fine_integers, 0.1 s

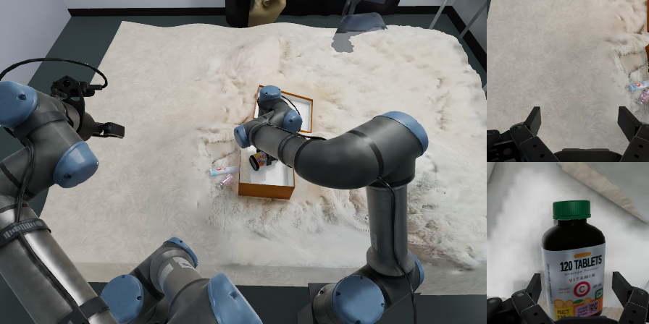R 565 -90 46, -22 4 -97, -87 -45 18, 82. L 377 362 436, 50 0 -87, -1 -100 0, 87. Camera -107 -28 1022, 56 2 -83, 1 -100 -2
56496,-9001,4560,25857,-15973,-3257,8203,37709,36213,43622,-30323,144,-8122,8705

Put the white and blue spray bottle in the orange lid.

56531,-8057,10639,25811,-16095,-3006,4858,37709,36214,43626,-30322,144,-8123,8704
